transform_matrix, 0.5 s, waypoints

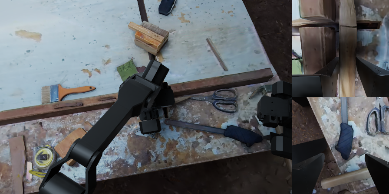R 314 -296 151, 6 16 -98, 95 -31 1, 63. L 447 10 31, 27 -15 -95, -96 -9 -26, 21. Camera 161 42 748, 40 -3 -91, -8 -100 0
right matrix: 0.302 0.951 0.059 0.314 0.937 -0.308 0.163 -0.296 0.173 0.006 -0.985 0.151; gripper: 0.063
left matrix: 0.049 -0.962 0.268 0.447 -0.985 -0.091 -0.147 0.010 0.165 -0.256 -0.952 0.031; gripper: 0.021

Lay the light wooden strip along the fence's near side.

right matrix: 0.302 0.951 0.060 0.314 0.937 -0.308 0.164 -0.296 0.174 0.007 -0.985 0.151; gripper: 0.064
left matrix: 0.048 -0.962 0.270 0.447 -0.985 -0.091 -0.148 0.011 0.167 -0.259 -0.951 0.031; gripper: 0.036
